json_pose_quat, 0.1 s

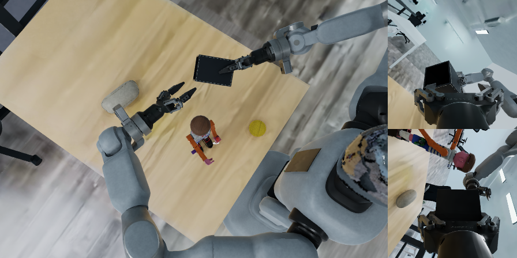R 442 -145 308, 56 83 -5, -29 26 92, 89. L 484 -40 362, -27 -96 1, -59 17 79, 101. Camera 251 250 1356, 14 -18 -97, -82 -57 -1
{"right": {"position": [0.442, -0.145, 0.308], "rotation": [0.327, 0.072, 0.722, 0.605], "gripper": 0.089}, "left": {"position": [0.484, -0.040, 0.362], "rotation": [0.698, 0.627, -0.318, 0.139], "gripper": 0.101}}

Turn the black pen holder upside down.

{"right": {"position": [0.445, -0.141, 0.295], "rotation": [0.285, 0.131, 0.747, 0.586], "gripper": 0.048}}
